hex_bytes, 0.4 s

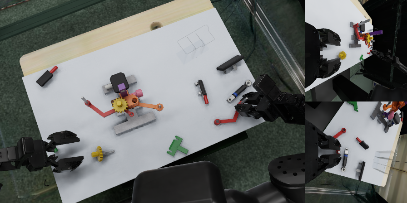R 326 1019 290, -39 86 32, 63 -1 78, 16. L -229 971 121, 82 53 21, 29 -6 -96, 51. Camera 1046, 1 96 28, 100 -1 0

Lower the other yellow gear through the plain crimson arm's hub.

800800800800800800FFF76E87F82C7CE8CF7FE5D9
